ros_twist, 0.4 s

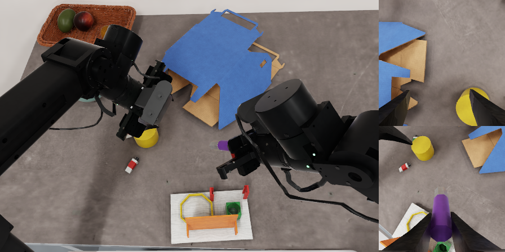R 229 -57 236, 42 46 -78, 54 -82 -19, 19. L 350 94 168, 19 -41 -89, -76 51 -40, 62. Camera -1 1 710, 50 5 -87, 0 -100 -5

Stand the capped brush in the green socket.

right_twist: {linear: {x: -0.100, y: -0.002, z: -0.115}, angular: {x: -0.60, y: 0.93, z: -0.65}}
right_gripper: {position: 0.005}
left_twist: {linear: {x: 0.057, y: 0.115, z: -0.149}, angular: {x: 0.80, y: 0.30, z: -0.32}}
left_gripper: {position: 0.084}
